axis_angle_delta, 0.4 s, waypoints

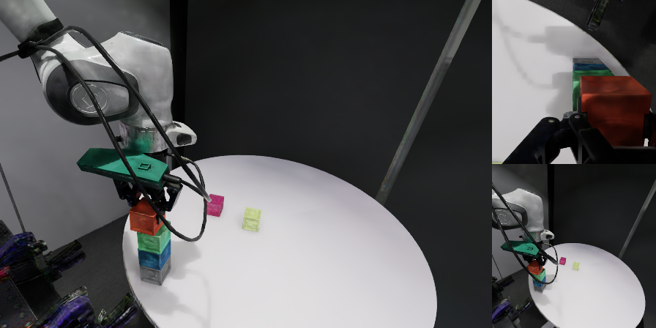R 368 -98 199, -3 1 -100, -43 90 3, 49. Camera 120 -480 573, 75 47 -46, 59 -80 13

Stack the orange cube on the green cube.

position: 1.2 -0.2 -0.5; rotation: -0.57 -0.81 -0.10 1.7; gripper: 0.9
